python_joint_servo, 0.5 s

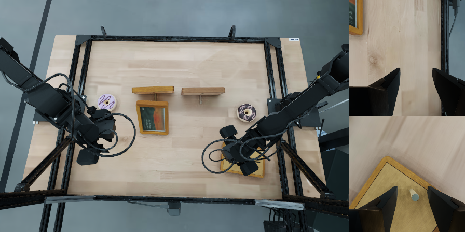R joints 41 88 42 -22 1 14, -195 -212 41, -23 31 -92, 90 43 -8, 36. L joints -37 71 59 -52 1 -40, -185 230 173, -30 -33 -90, -95 2 31, 38. Camera -299 -6 884, 30 1 -95, 2 -100 -1
right.servo_j([0.710, 1.532, 0.734, -0.380, 0.026, 0.237])
right.gripper.move(0.036)
left.servo_j([-0.652, 1.239, 1.034, -0.901, 0.019, -0.700])
left.gripper.move(0.038)

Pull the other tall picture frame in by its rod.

right.servo_j([0.711, 1.528, 0.729, -0.379, 0.025, 0.241])
right.gripper.move(0.000)
left.gripper.move(0.039)
